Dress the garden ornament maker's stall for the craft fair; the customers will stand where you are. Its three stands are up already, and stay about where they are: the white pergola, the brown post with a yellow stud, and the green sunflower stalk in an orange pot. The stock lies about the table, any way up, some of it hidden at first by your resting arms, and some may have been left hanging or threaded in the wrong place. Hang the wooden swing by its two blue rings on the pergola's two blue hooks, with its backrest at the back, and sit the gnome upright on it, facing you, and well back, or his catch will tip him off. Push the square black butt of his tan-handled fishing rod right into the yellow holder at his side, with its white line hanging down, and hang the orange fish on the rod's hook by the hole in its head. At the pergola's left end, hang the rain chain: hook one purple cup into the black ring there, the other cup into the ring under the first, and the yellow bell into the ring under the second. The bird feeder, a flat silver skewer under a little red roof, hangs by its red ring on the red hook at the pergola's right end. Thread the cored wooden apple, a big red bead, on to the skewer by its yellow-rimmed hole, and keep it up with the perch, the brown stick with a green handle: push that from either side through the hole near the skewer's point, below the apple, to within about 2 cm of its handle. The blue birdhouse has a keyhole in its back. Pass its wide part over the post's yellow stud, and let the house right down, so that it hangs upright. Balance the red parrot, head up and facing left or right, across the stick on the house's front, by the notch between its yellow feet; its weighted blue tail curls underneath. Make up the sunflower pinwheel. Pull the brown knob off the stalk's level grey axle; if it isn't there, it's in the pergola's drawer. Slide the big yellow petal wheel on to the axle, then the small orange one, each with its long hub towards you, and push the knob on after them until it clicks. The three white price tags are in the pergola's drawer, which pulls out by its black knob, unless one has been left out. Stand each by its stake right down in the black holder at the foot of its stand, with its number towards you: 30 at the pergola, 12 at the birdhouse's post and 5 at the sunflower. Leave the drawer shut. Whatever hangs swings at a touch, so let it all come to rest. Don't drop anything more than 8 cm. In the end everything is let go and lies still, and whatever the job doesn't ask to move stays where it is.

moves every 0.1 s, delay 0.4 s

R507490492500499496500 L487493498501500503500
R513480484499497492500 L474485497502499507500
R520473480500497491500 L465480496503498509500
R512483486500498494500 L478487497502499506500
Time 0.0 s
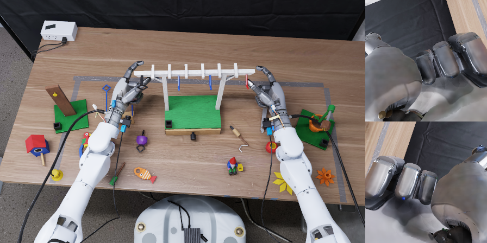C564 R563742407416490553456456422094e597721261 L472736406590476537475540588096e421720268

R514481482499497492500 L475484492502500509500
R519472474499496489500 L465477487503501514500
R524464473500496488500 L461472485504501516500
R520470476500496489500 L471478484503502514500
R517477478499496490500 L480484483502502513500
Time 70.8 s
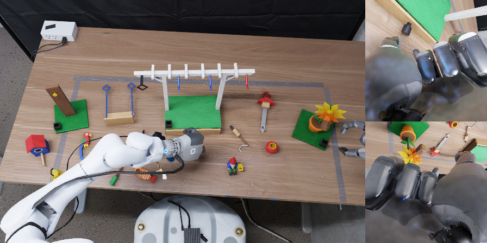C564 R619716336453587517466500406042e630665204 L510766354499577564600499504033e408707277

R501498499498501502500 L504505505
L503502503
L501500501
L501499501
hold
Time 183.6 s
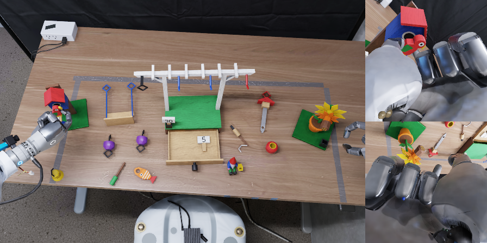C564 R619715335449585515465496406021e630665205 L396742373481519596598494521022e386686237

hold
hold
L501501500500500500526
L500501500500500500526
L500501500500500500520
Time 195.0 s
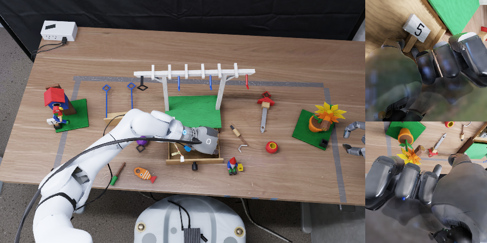C564 R619715335449585515465496406021e630665205 L522781355498594534600501502010e427705297

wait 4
R500499500500500500506 L500484499
R500499500500500500506 L500470499
L501459501
R499499500 L499471504
L502477499496496495492
L504478491490493491492
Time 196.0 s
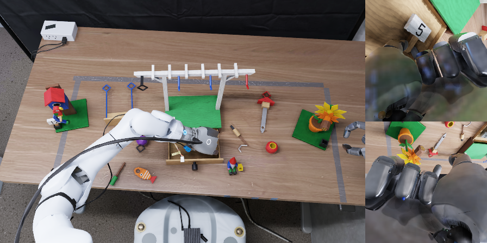C564 R619715335449585515465496406025e630665205 L523776353498594533600502502010e426705297

L505481488488491489492
L504487488487490489492
L504489487486489489492e490504488
L503488488485489490492e490503489
L501488489485490491492
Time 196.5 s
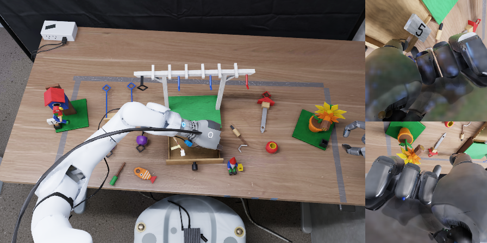C564 R619715336449585515465496406025e630665205 L525763350506597523599492509010e424704297

L501487489485491490492
L499488491485491491492
L498488492485490491492
L497488492485491491492
L496488492484491491492
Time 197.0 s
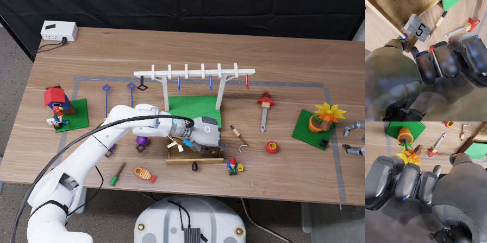C564 R619715336449585515465496406025e630665205 L528756344520598501594480528010e420706292

L496488493484492492492
L495489494484492492492
L494489494483492492492
L493491494483492492492
L493492494483493492492
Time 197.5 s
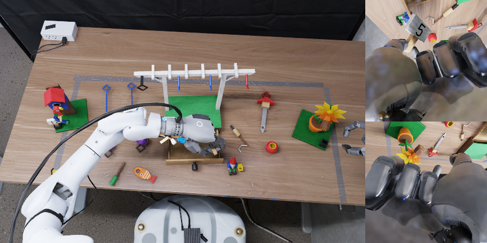C564 R619715336449585515465496406025e630665205 L528747339539589476584477549010e417709285

L493492494483493492492
L493492495482494492492
L493492494482495492492
L493493494483495492492
L493494494482495492492
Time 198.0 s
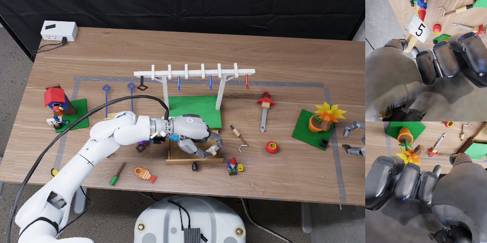C564 R619715336449585515465496406025e630665205 L526741336554574459575481564010e414710280

L493495494482495492492
L494495495482495492492
L494495494482496491492
L494495494483497491492
L496500496489498495492
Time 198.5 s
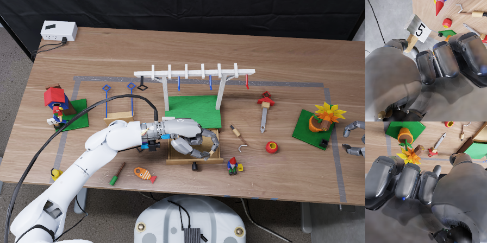C564 R619715336449585515465496406025e630665205 L523734334568546444566494575010e411711275

L497501497490499496492
L496497497488498494492
L496498497489498495492
L497498496488499494492
L497495496486498492492
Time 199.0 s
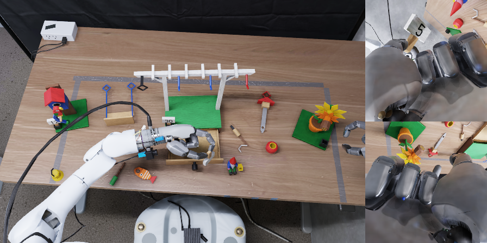C564 R619715336449585515465496406025e630665205 L521731332575524439562504578010e411713270

L498499497489498494492
L499502496495500498492
hold
hold
hold
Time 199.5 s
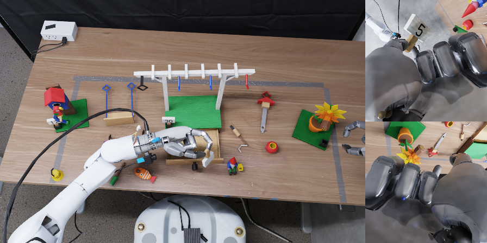C564 R619715336449585515465496406025e630665205 L520729332579503439560514578010e410714267

hold
L498497500492499495492
L497495500486498491492
L497498497483498490492
L497498496482498490492
L497498497483498489492
L498497497483499489492
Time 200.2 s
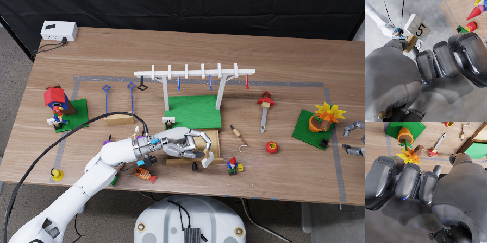C564 R619715336449585515465496406025e630665205 L519727332580489440561519577010e411715264

L498499498483499489492
L498499499483499489492
L498499499484499488492
L498499499484498488492
L497501500483498488492
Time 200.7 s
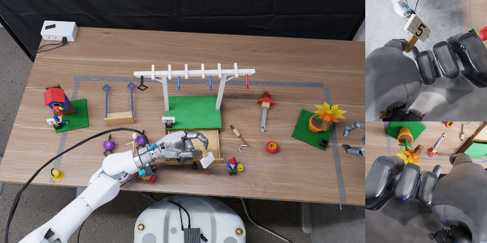C564 R619715336449585515465496406025e630665205 L516725333577458451562532571010e412718258

L497502500483499488492
R485500499503497501500 L498501500486499489492
R470500498507494503500 L499501500488499491492
R463501497508492504500 L499501500490500492492
R464501496508492504500 L498501500490500492492
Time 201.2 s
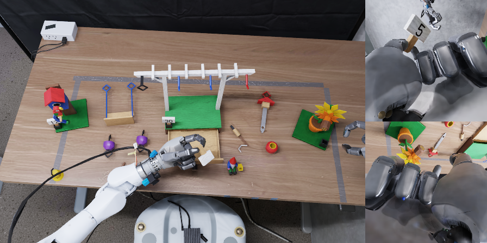C564 R619715336449585515465496406025e630665205 L514724334568434469567538564010e414720253

R463500497509492504500 L498502501489499491492
R464500497509492504500 L498502500489499491492
R463500497508492504500 L498502501489499491492
R463500497508492504500e498516503 L498502501489500491492
R462500497508492504500e498517505 L498503501490500492492
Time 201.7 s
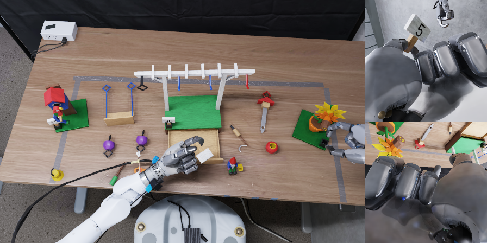C564 R603714335443579520477508403025e629668204 L513725335556418487572540556010e417722248

R463498498509492504500 L498503501490499491492
R462498498509492504500 L498503502490499491492
R462499498509492504500 L498503501490500491492
R462500497508492504500 L498503501490500491492
R461500497508491504500 L497503501490499491492
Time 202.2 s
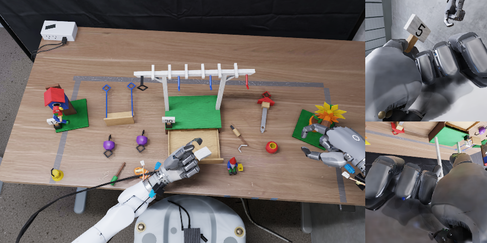C564 R585714334435573523489521403025e628674206 L511726337543410504577539550010e419723244

R462499497508491504500 L497503501490499491492
R463499498509492504500e499516516 L497503501490500490492
R463500498509492504500e498518517 L498503501490500490492
R463498498508492505500 L498503501491500491492
R463498498508492504500 L497504501491500490492
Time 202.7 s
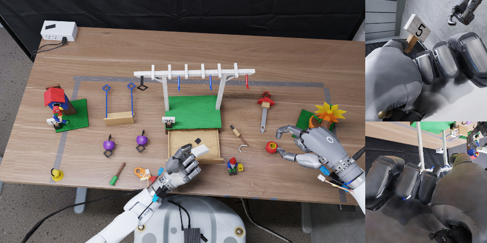C564 R567713333428565524501536407026e629679212 L509728338529407521583536543010e421724240

R462499498509492504500 L496504501491499490492
R463499498509492504500 L497504500491499490492
R463500499509491504500 L497504500490500489492
R464500499509491504500 L497504501490500488492
R471500500508493504500 L498503500492500491492
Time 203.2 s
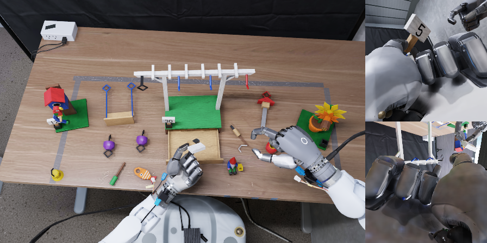C564 R549713333421556524509550414026e628686221 L507730340513408538588528538010e423725236

R477502503504496503500 L499501499496500495492
R481504504
R484505503
R487504501
R489504501
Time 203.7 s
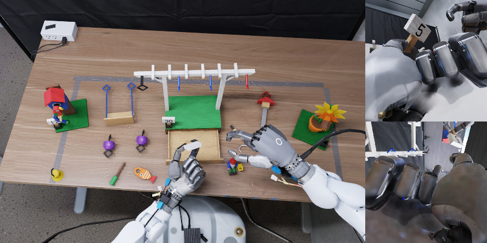C564 R534714332415549521516561422026e626694231 L506732340500414550591520535010e425725233

R491503501
R492502501
R492502501
R492503501
R493503501
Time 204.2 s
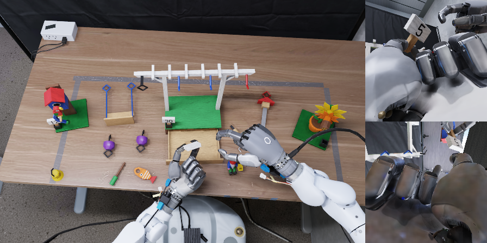C564 R528716334415548521516561423026e624699233 L506732340499414551592520535010e426725232

R496501500
hold
hold
hold
hold
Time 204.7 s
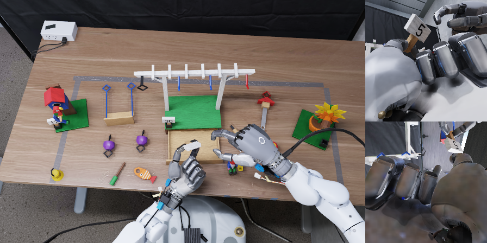C564 R525717334415548520516561423026e622702234 L506732340499414551592520535010e426725232

R493505501503499499500
R487509502505498500500
R484509502505498501500
R484508503505498501500
R490504502503498501500
R492503503
R492504503
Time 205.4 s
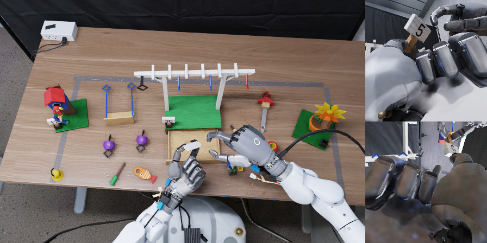C564 R521720334415548521519565426026e620705236 L506732340499414551592520535010e426725232

R490505502
R492504502
R493504502
R493504503
R493504502
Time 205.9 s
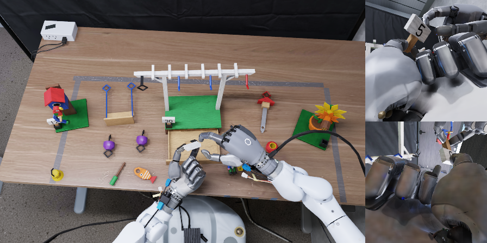C564 R516723335414547521519567429026e616710239 L506732340499414551592520535010e426725232

R494504502
R496503501
R498502501
hold
hold
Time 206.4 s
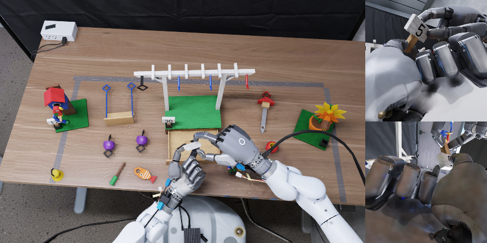C564 R512725336414547521519567429026e614712240 L506732340499414551592520535010e426725232

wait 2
R500500501500500500474
R500500500500500500474
R500500500500500500495
R500500500500501500495
R500500500500501500495
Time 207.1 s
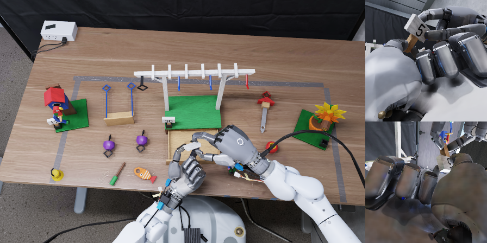C564 R512725337414547521519567429017e613713240 L506732340499414551592519535010e426725232

hold
hold
hold
hold
L501500500500500501514
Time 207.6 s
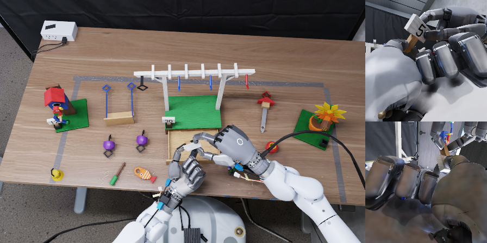C564 R512725337414547522519567428008e613713240 L506732340499414551592519535010e426725232

L501500500500500501514
L500500500500500500510
hold
hold
hold
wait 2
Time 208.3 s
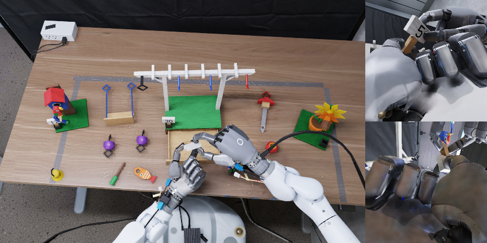C564 R512725337415547522519567428008e614712238 L506732340499414551592520535019e426725232

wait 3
R511501494496503499495 L501513493
R522502488493507499495 L501526485
R529504485492509498495 L502535481
R520505488494506498495 L501524488
R521505485493506498495 L495512490502500503500
R528505483491509498495 L487504490505499506500
R528506482490509497495 L483506490504498507500
R528507480490508497495 L483502493505498510500
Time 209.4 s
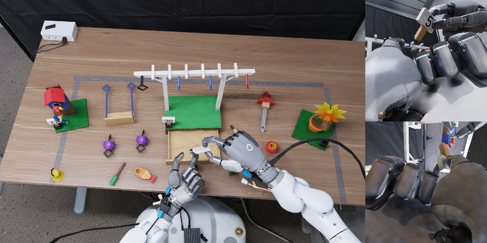C564 R520725332417550525513560421008e618706228 L506742334499414551592520535019e427725231

R531506479490509497495 L483496495507498512500
R529506481490509497495 L483493498507498511500
R529506481490509498495 L482490497507498511500
R532505481490510498495 L479488496508498513500
R530505483491509498495 L479489497507498511500
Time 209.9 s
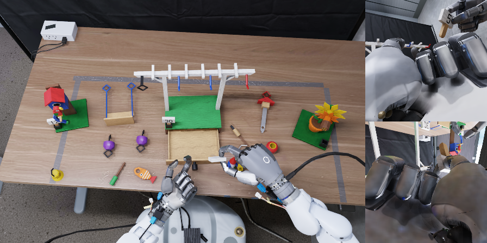C564 R533727324423557530502548412008e622694212 L499743330510410542587528539019e423723230

R531506486491509497495 L479489497507497511500
R535507488490510497495 L478487495508497513500
R531506491491509498495 L479488496508498512500
R531508496493507498495 L481489497507499511500
R534509501494506499495 L481489497507498511500
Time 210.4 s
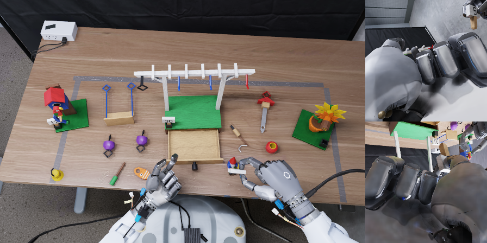C564 R547729316430564531489533406008e620682195 L490738329526409531580538547019e414718229

R538510503494506498495 L479488496507498511500
R524507502496504498495 L487493497504499507500
R524507504496503499495 L488493498505499507500
R530509506495505499495 L485491497506498509500
R538512509495506498495 L480488498508498512500
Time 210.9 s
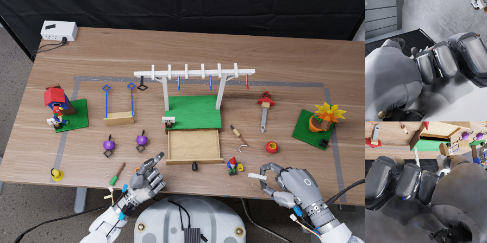C564 R563733314435569531478522405008e618675187 L480733328542412521569546555019e406712227

R523507505497504499495 L488493498505499508500
R523507505497503499495 L488494498504499507500
R529509507495504499495 L486493497505499510500
R537512509494506498495e501503503 L481491499507498512500
R523506506497504498495e499504501 L488493499504499508500
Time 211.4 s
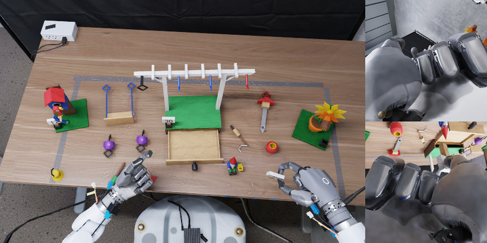C564 R576736316438573531471516406008e618673187 L473729328554417513561549562019e400705227

R522505510498503499495 L489495499503500508500
R527508515497504499495 L487494498504500511500
R534511518496505499495 L482493500505499513500
R521506512498502499495 L489495499503500508500
R519507515499501499495 L490496499503500508500
